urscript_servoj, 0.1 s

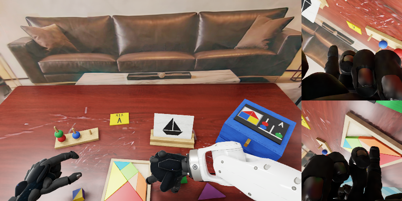R joints -49 -48 16 -85 -89 -27 -28, 392 -48 45, 2 -1 -100, -37 -93 0, 62, tips -71 -117 166, -43 -190 170, -30 -151 102, -14 -149 95, -3 -130 70. L joints 122 -81 -103 -109 41 -17 -2, 388 217 130, 40 -87 -30, 90 43 -3, 49, tips -38 126 204, -19 177 195, -1 133 118, 2 131 100, 14 126 83. Camera 165 -9 616, 73 1 -68, 1 -100 0
servoj([-0.8639, -0.8422, 0.2718, -1.4822, -1.5581, -0.4702, -0.4805]) # right
rq_move(91) # right
set_thumb([-0.071, -0.117, 0.166]) # right
set_index([-0.043, -0.190, 0.170]) # right
set_middle([-0.030, -0.151, 0.102]) # right
set_ring([-0.014, -0.149, 0.095]) # right
set_little([-0.003, -0.130, 0.070]) # right
servoj([2.1226, -1.4062, -1.8029, -1.9051, 0.7138, -0.2950, -0.0359]) # left
rq_move(121) # left
set_thumb([-0.038, 0.126, 0.204]) # left
set_index([-0.019, 0.177, 0.195]) # left
set_middle([-0.001, 0.133, 0.118]) # left
set_ring([0.002, 0.131, 0.100]) # left
set_little([0.014, 0.126, 0.083]) # left

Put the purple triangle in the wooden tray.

servoj([-0.9381, -0.7423, 0.3069, -1.5746, -1.4968, -0.3778, -0.4047]) # right
rq_move(84) # right
rq_move(114) # left
set_little([0.014, 0.126, 0.084]) # left
